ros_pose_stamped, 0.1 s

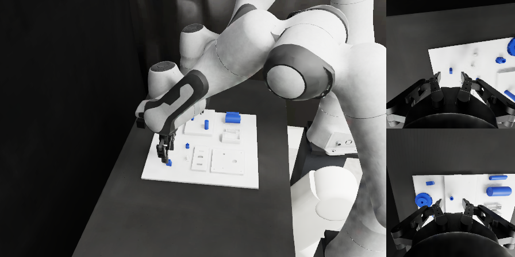R 504 -270 70, 0 0 -100, -100 -4 0, 55. L 551 -28 66, 0 0 -100, -10 -100 0, 55. Camera 345 798 880, 11 -76 -64, -99 -15 0
right_pose: {position: {x: 0.5036, y: -0.2699, z: 0.0701}, orientation: {x: -0.719, y: 0.695, z: 0.001, w: 0.001}}
right_gripper: {position: 0.0552}
left_pose: {position: {x: 0.5513, y: -0.0278, z: 0.0661}, orientation: {x: 0.999, y: -0.050, z: 0.001, w: 0.002}}
left_gripper: {position: 0.0550}

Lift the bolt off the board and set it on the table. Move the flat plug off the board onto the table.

right_pose: {position: {x: 0.5055, y: -0.2706, z: 0.0570}, orientation: {x: -0.720, y: 0.694, z: 0.001, w: 0.001}}
right_gripper: {position: 0.0280}
left_pose: {position: {x: 0.5494, y: -0.0279, z: 0.0548}, orientation: {x: 0.999, y: -0.050, z: -0.002, w: 0.003}}
left_gripper: {position: 0.0256}
